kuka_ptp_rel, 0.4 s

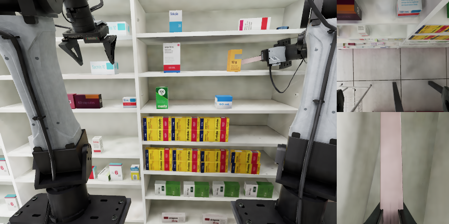R joints -33 106 86 3 -65 -115, 487 -343 200, 83 54 -12, 1 20 98, 14. L joints 14 78 98 -85 7 12, 274 258 194, 44 -1 -90, 0 -100 1, 98. Camera -254 4 173, 96 6 -26, 6 -100 -2

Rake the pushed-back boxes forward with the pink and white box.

R: PTP_REL {A1 -0.02, A2 -0.02, A3 -0.08, A4 0.06, A5 -0.02, A6 -0.01}
R: GRIP(9.6)
L: GRIP(98.2)
